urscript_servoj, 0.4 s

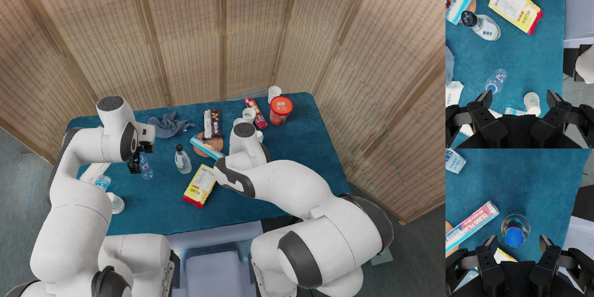R joints 12 -23 10 -163 6 140 47, 326 -124 165, 0 0 -100, -97 -26 0, 65. L joints 1 -40 -1 -153 1 112 44, 331 253 307, -1 2 -100, -100 -1 1, 85. Camera -142 -26 1190, 50 -3 -87, -5 -100 1
servoj([0.2132, -0.4084, 0.1748, -2.8480, 0.1078, 2.4401, 0.8189]) # right
rq_move(61) # right
servoj([0.0141, -0.6978, -0.0130, -2.6661, 0.0109, 1.9552, 0.7764]) # left
rq_move(0) # left

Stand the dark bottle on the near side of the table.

servoj([0.2069, -0.3254, 0.1792, -2.8433, 0.0978, 2.5173, 0.8183]) # right
rq_move(60) # right
